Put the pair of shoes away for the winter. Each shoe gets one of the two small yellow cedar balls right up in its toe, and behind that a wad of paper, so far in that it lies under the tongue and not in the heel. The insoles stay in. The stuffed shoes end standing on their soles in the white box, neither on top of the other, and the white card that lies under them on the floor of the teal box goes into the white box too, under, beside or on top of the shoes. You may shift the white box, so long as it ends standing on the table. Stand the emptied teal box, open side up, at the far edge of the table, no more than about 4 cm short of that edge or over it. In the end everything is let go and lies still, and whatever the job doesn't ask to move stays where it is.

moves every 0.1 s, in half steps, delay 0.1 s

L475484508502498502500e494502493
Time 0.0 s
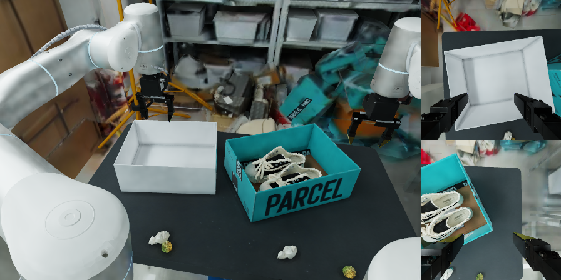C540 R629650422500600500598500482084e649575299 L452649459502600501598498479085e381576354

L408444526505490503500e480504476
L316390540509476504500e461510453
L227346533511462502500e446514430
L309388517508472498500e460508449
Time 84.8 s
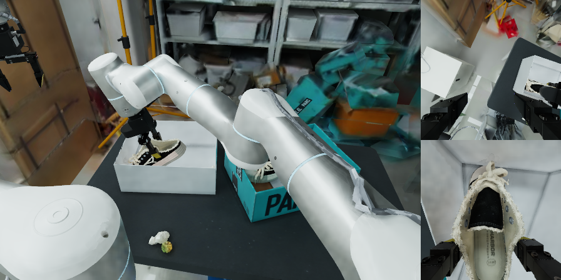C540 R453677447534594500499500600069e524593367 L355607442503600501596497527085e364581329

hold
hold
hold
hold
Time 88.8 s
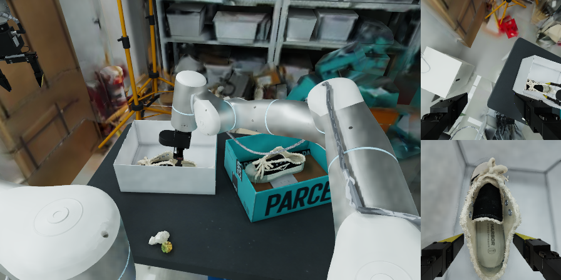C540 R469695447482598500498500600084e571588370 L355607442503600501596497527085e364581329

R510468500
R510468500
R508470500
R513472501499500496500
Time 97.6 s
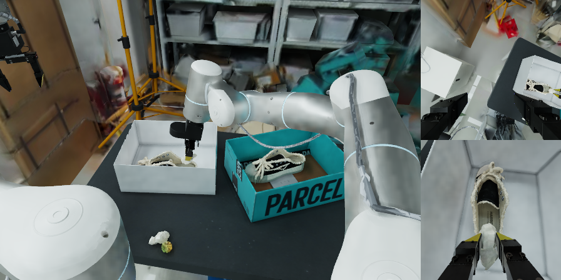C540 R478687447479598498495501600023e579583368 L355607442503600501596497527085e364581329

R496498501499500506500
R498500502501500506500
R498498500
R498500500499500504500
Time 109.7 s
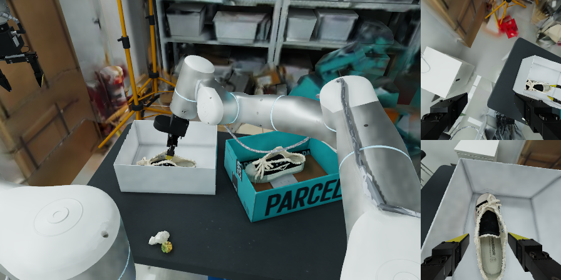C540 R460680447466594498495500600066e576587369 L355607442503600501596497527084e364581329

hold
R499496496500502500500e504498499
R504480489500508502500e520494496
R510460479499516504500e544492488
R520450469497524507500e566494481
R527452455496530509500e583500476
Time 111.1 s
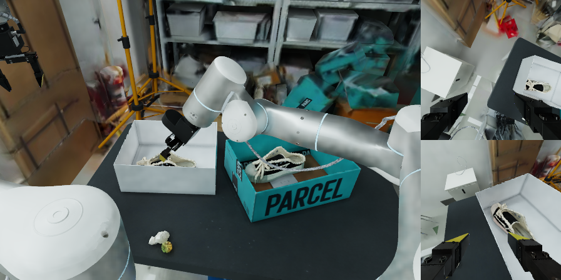C540 R464660419447585509543517589066e608598357 L355607442503600501596497527084e364581329

R502506491
R504506499
R502506500
R502504500
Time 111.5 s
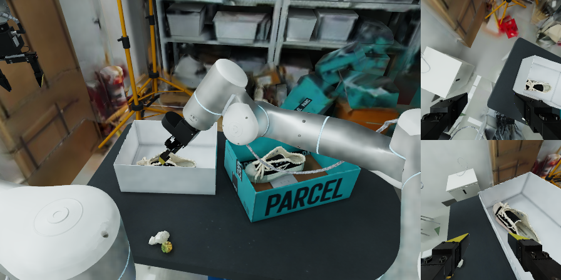C540 R464660418447584509543517589066e609599356 L355607442503600501596497527084e364581329

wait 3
R501506496e500500500
R498516482499502496500e500500500
R496532464498504492500e498500500
R493544440500506490500e498500500
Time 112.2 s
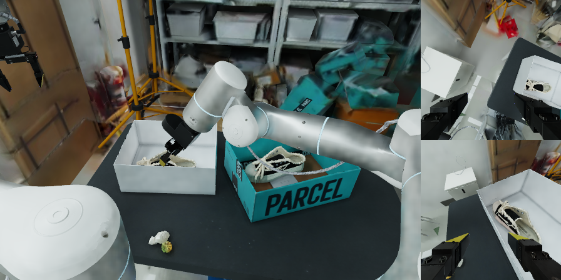C540 R464664416450586510546517587066e609599356 L355607442503600501596497527084e364581329

R491556422499508488500e497500503
R490562408501508485500e495500503
R495568401503508485500e495500503
R495566393503508487500e495500503
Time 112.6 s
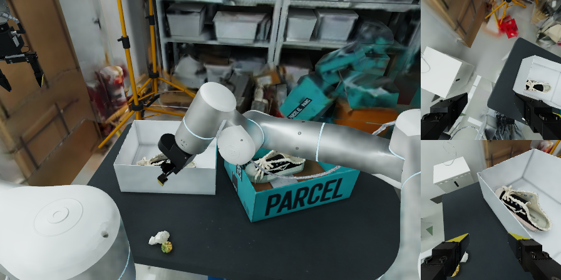C540 R464676402460590515556511582066e609600356 L355607442503600501596497527084e364581329

R501566391506510489500e495502503
R503562393506510490500e495500503
R505556392507510494500e495500503
R506550398510510498500e495500503
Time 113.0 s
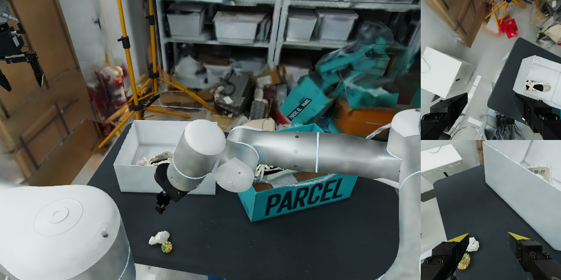C540 R466687386467592523565505576066e608600356 L355607442503600501596497527084e364581329

R508542404508506500500e495500503
R505534413506506501500e495500503
R505528427507506503500e495500503
R503520438507502503500e495500503
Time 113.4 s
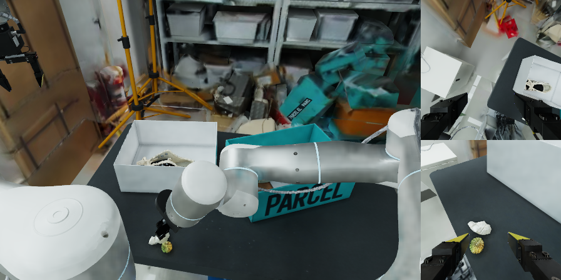C540 R468696370469589532572500569066e608600357 L355607442503600501596497527084e364581329

R503514450505502503500e497500503
R501506467e498500500
R498502482e498500500
R497498495
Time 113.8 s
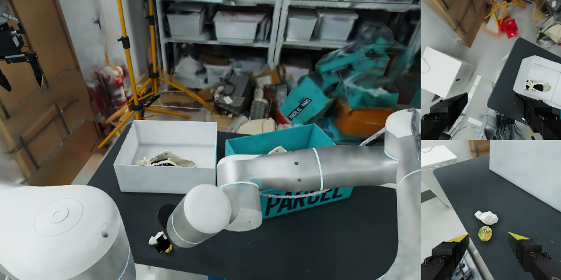C540 R469698363468588534573500568066e607600357 L355607442503600501596497527084e364581329

R497498497
hold
R498498498
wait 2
R494510501500500500494
R488522503500500500494
R491530506500500500488
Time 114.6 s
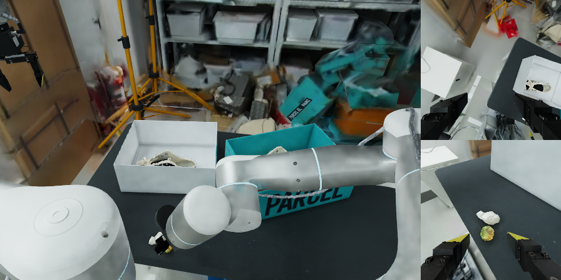C540 R467699363468588534573500568061e605599358 L355607442503600501596497527084e364581329

R493532508500500500488
R495530507500500498492
R499520506
R497516507
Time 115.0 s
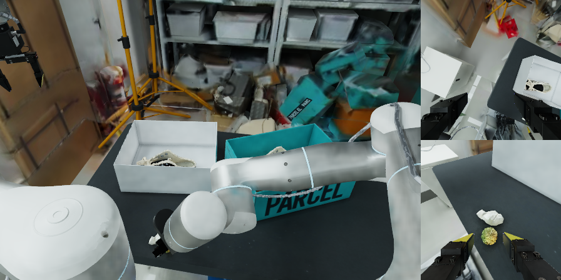C540 R466704364468588534572500569049e601598361 L355607442503600501596497527084e364581329

R497516507
R498518509
R498518509
R497518507
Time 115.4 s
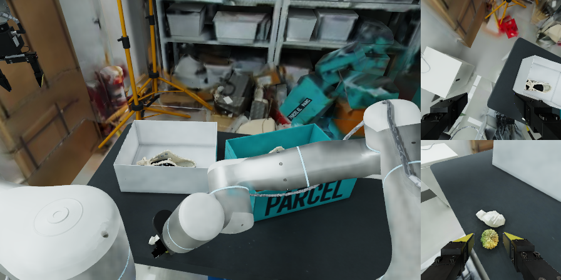C540 R464706365467588534573500569049e598597362 L355607442503600501596497527084e364581329

R501512504500500500494
R505508503500500498494
R505506503500502498488
R505504503500502500488
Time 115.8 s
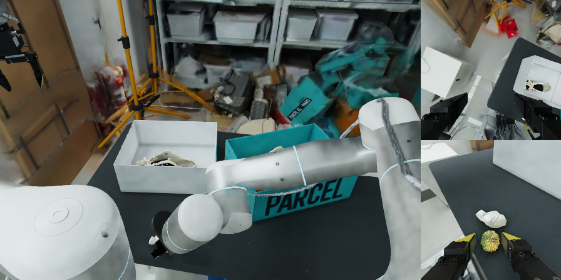C540 R464707365468588534573500569040e596596363 L355607442503600501596497527084e364581329

R502502502500500500488
R502502502500500500488
R502502502500502500488
R502502502500502500488
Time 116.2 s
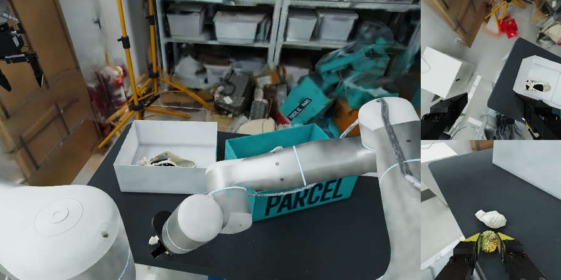C540 R464707365467588534573500569022e596596363 L355607442503600501596497527084e364581329

R502502502500500500488
R502502502500500500489
R502502502500500500494
R500500500500500500494
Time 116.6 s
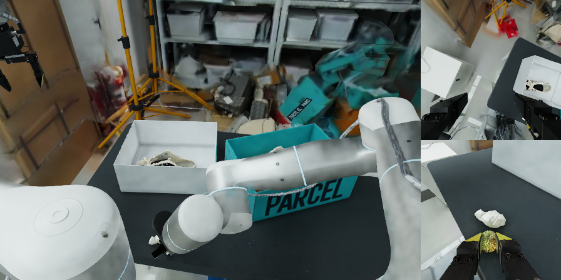C540 R464708365468588534573500569020e597596363 L355607442503600501596497527084e364581329

R500488500500500500494
R500476500500500500504
R496464499
R491460498
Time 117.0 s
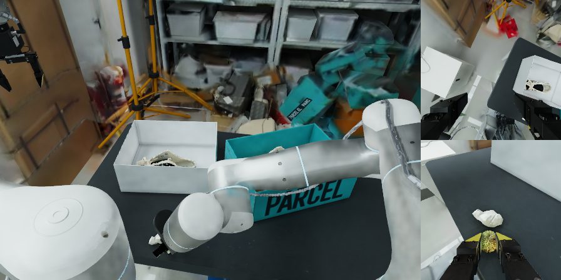C540 R466705366469589534573499569020e599597362 L355607442503600501596497527084e364581329

R491470498
R493484497
R495492497
R495494497
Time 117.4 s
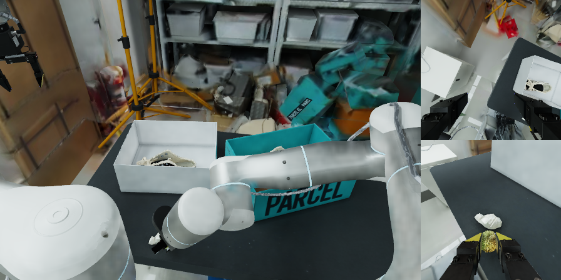C540 R465702366468588534573500568020e601598361 L355607442503600501596497527084e364581329

R495494497
R496496499
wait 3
R500498502e502500500
R505492505502496498500e509502496
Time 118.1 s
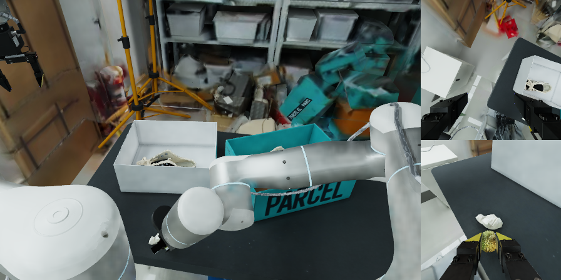C540 R465702365468588534573500569020e602598360 L355607442503600501596497527084e364581329

R515486513503494493500e520504489
R525480521505492493500e533504483
R533472530505490493500e543504474
R543466536506488489500e552504468
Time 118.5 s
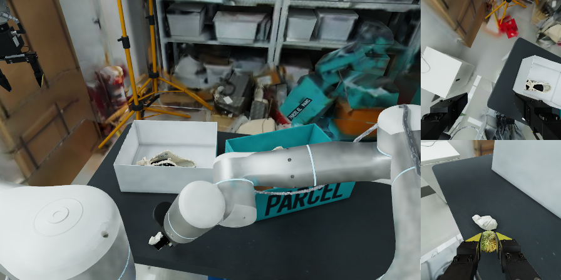C540 R469699369470589534567494574020e607599357 L355607442503600501596497527084e364581329

R551458544508486488500e559504462
R556448549510484488500e564500455
R569446554511484485500e568496448
R576440557511482483500e568492444
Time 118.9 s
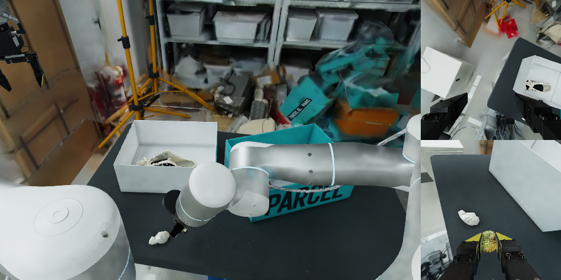C540 R479692376475590536556483581020e616599351 L355607442503600501596497527084e364581329

R584436557510482481500e567488440
R589432560512482481500e566486436
R592430557514480481500e562482435
R595432551514482479500e557478434
